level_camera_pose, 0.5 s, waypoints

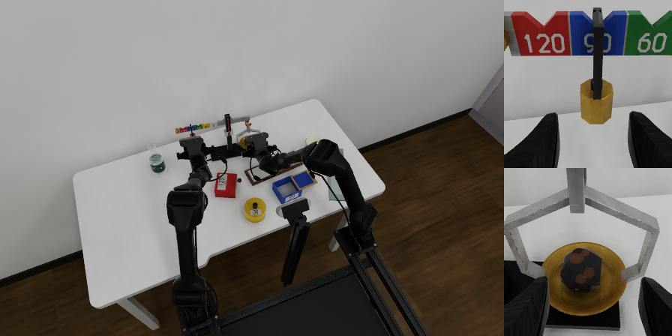R 10 1093 900, -25 47 85, 96 2 27, 50. L -232 1024 857, -25 26 93, 96 0 26, 39. Camera 1181, 0 81 58, 100 0 0
R502773475475547585596502527050 L442756464475526593596500526039

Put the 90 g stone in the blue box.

R499777476478547586597500525050 L442756464475526593596500526040
